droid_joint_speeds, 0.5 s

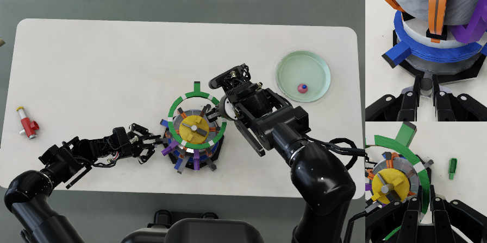R joints 129 -7 -52 75 -22 41 2, 423 -63 257, 21 18 -96, 54 -84 -4, 13. L joints -45 32 1 -65 120 14 -25, 356 123 46, 29 -76 -59, -93 -35 0, 18. Camera 140 29 1358, 21 1 -98, 5 -100 0

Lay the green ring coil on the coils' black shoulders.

[-0.13, 0.10, 0.01, 0.00, -0.10, -0.13, -0.01, 1.00, 0.00, 0.00, 0.00, 0.00, 0.00, 0.00, 0.00, 0.79]
